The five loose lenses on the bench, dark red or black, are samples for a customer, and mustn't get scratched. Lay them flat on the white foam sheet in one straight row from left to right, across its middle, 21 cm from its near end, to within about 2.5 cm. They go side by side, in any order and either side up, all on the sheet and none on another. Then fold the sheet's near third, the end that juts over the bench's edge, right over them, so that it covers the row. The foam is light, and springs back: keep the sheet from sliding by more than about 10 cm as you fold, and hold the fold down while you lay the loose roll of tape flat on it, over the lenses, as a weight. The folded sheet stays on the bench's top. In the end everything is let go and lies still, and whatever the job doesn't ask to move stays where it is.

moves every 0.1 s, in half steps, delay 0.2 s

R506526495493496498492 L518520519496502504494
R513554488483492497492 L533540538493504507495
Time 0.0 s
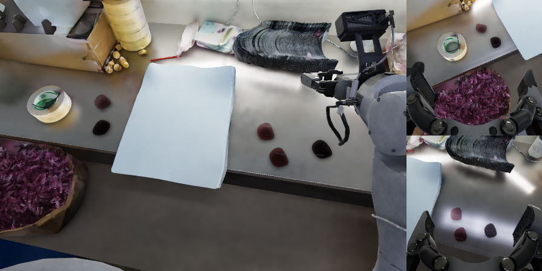C561 R558604343495557582600501506121e566621233 L355603330546558567584498445121e319616229

R523592481470486495481e519478471 L552566556488506511489
R529612478465482494486e522472471 L560578567485506514492
R541622473462484492478 L565586570482508516487e479404560
R538620473463484493485 L564588572484508518491e489386576
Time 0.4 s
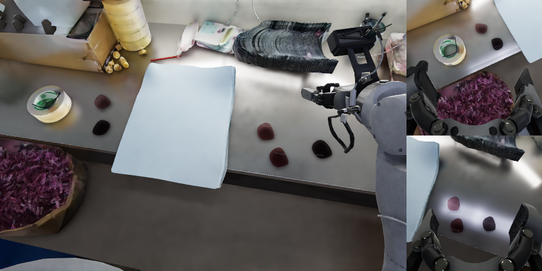C561 R561620340489570570599499516102e567620231 L364613341544565563582500443109e317607235

R532622473463484493478 L564592572484508518487
R531622474463482493485e501484513 L563592570484508518492
R528618477468484495482e504480510 L560590570482508516488
R535610476473488495489 L561590572484508518491
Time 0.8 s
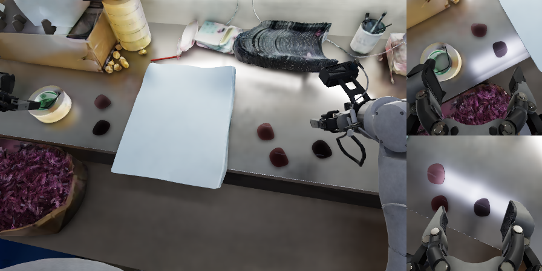C561 R567645334485586548595500530077e568618230 L378629356540574554579503438094e318585252

R526586481483494497491 L560592573484506518487
R516568488489496500500 L561592572484506518491
R506538492494498500500e506486497 L557594567485506516489
R502516496e510478493 L554596561488508514493
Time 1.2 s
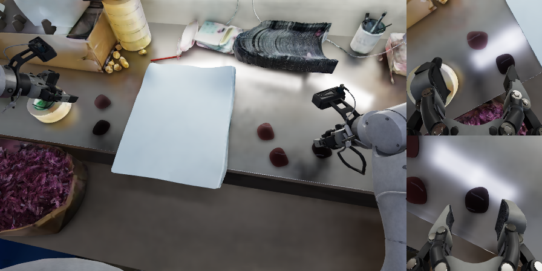C561 R572662331485592536593501536064e568616232 L390646371534583544576504435079e333570275

R506498497 L538584541493504510494
R503496500 L523568525494502505500
L511536512
L504512504
